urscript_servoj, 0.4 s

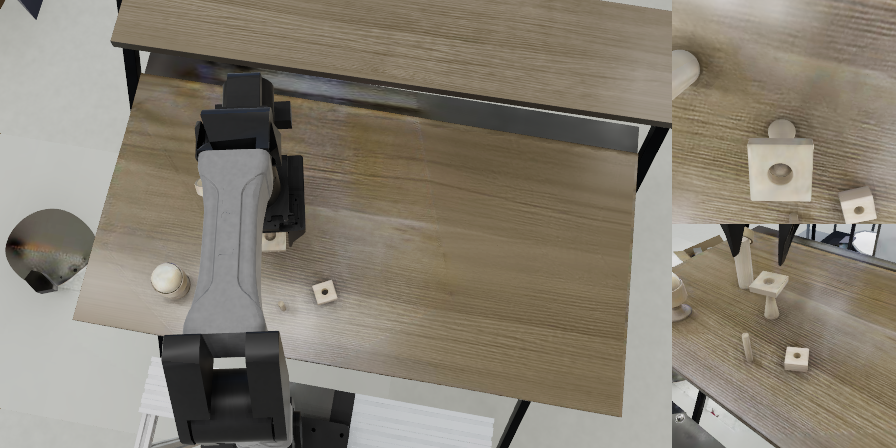R joints 12 96 80 -75 0 -1, 248 53 122, -1 -1 -100, 22 -97 0, 60. Camera 67 -74 969, 25 5 -97, 18 -98 0
servoj([0.2114, 1.6815, 1.4002, -1.3058, 0.0006, -0.0146])
rq_move(47)

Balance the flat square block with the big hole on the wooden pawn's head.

servoj([0.2105, 1.6704, 1.4061, -1.3189, -0.0006, -0.0155])
rq_move(48)
